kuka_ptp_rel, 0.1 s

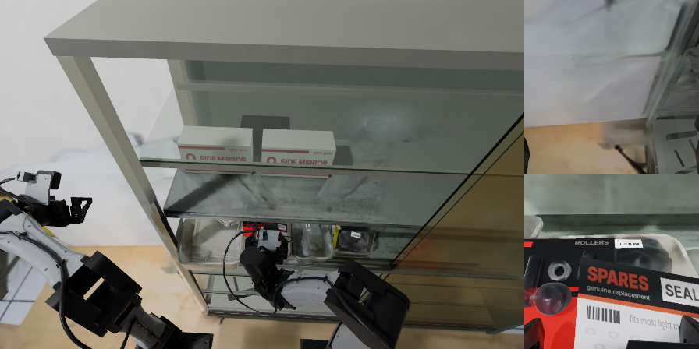R joints 56 89 30 28 53 24, 302 -18 106, 95 0 -31, 0 -100 1, 80. L joints 64 92 95 -59 48 49, 275 511 294, 83 1 -55, 0 -100 -1, 98. Camera -123 -14 877, 66 2 -75, 5 -100 1

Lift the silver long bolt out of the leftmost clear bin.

R: PTP_REL {A1 0.64, A2 -1.74, A3 0.69, A4 -2.45, A5 -0.59, A6 -2.75}
R: GRIP(81.1)
